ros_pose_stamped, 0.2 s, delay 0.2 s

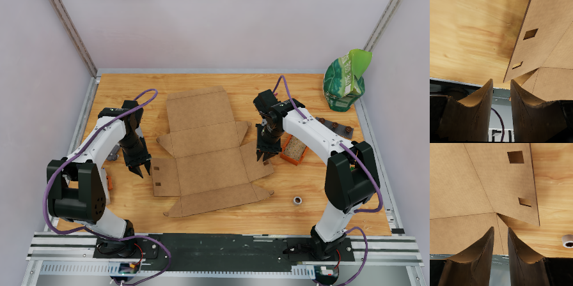R 279 -129 97, 9 14 -99, -7 -99 -15, 19. L 221 259 95, -6 -6 -100, 35 -93 4, 20. Camera -162 10 956, 50 2 -87, 1 -100 -1
right_pose: {position: {x: 0.2786, y: -0.1289, z: 0.0975}, orientation: {x: -0.996, y: 0.038, z: -0.045, w: 0.073}}
right_gripper: {position: 0.0190}
left_pose: {position: {x: 0.2209, y: 0.2592, z: 0.0954}, orientation: {x: 0.983, y: 0.179, z: -0.035, w: 0.026}}
left_gripper: {position: 0.0202}

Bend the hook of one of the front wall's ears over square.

right_pose: {position: {x: 0.2147, y: -0.1507, z: 0.1000}, orientation: {x: -0.974, y: 0.063, z: 0.034, w: 0.213}}
right_gripper: {position: 0.0197}
left_pose: {position: {x: 0.1593, y: 0.2480, z: 0.1004}, orientation: {x: 0.954, y: 0.190, z: -0.063, w: 0.223}}
left_gripper: {position: 0.0213}
